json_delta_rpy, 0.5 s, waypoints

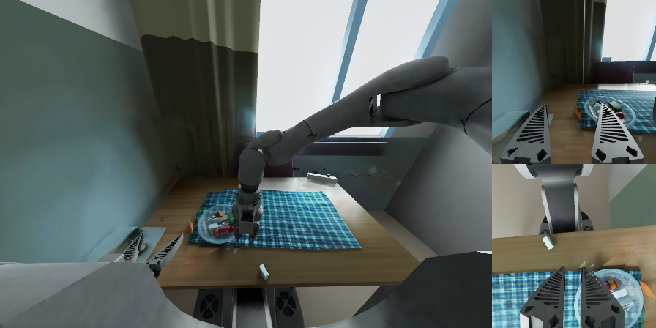R 96 17 95, -2 6 -100, 10 99 6, 38. L 58 291 165, 97 0 -24, 0 -100 0, 118. Base. Camera -243 25 587, 89 -3 -45, -3 -100 1

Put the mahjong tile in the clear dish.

{"right": {"position": {"x": -68.1, "y": -67.6, "z": -37.2}, "rotation": {"roll": -3.5, "pitch": -1.1, "yaw": 31.3}, "grip": 0.33}, "left": {"position": {"x": 0.0, "y": 0.0, "z": -0.1}}}
